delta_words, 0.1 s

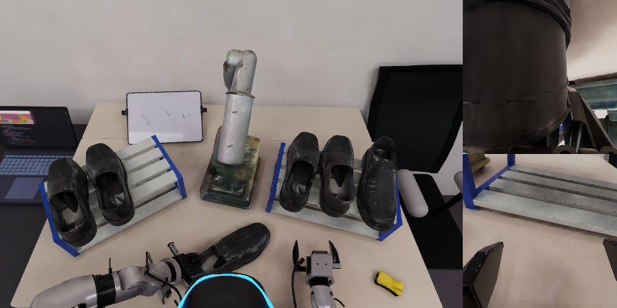R 252 782 279, 9 22 97, 99 -15 -6, 86. L -74 775 234, 55 68 49, -64 -4 77, 7. Camera 837, 2 79 61, 100 -2 0

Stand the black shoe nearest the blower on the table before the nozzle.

R right 0 L up 3 near 2 tipright 1 open 32
